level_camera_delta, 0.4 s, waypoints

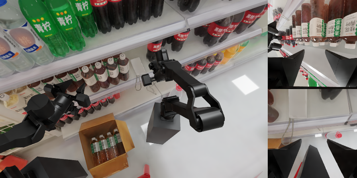R 121 652 446, -12 91 40, 95 0 30, 74. L -254 487 316, 28 17 94, -96 -2 29, 60. Camera 1083, -1 86 50, 100 1 0

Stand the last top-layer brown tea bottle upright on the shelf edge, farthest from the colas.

R500500500 L499500500500500501501
